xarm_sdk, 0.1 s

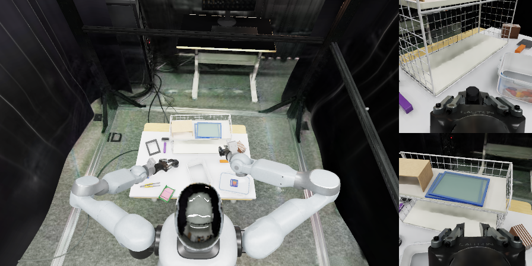R 555 -134 255, 72 19 -67, 26 -97 0, 28. L 554 160 55, 55 -65 -52, -76 -65 1, 24. Camera -140 5 1406, 57 0 -82, 1 -100 1
right.set_servo_cartesian([555.1, -133.7, 255.4, -179.9, -47.9, 15.1])
right.set_gripper_position(237)
left.set_servo_cartesian([553.8, 159.6, 54.7, 179.3, -58.9, -48.8])
left.set_gripper_position(202)

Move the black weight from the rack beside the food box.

right.set_servo_cartesian([554.9, -133.4, 255.2, -180.0, -47.8, 15.1])
right.set_gripper_position(236)
left.set_servo_cartesian([556.5, 155.9, 53.4, 179.5, -59.6, -49.3])
left.set_gripper_position(83)
